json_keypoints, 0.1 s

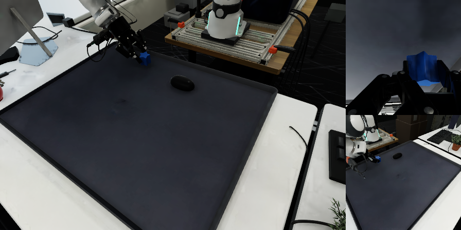R 398 -165 58, -4 64 -77, -100 -1 5, 44. Camera 887 350 488, -52 -41 -75, -56 82 -6
{"arm": {"points": [402.7, -241.6, 150.4, 429.6, -164.3, 56.9, 365.6, -165.1, 59.8]}}

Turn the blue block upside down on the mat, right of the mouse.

{"arm": {"points": [412.7, -253.7, 125.4, 423.6, -169.6, 39.7, 400.0, -169.7, 39.9]}}
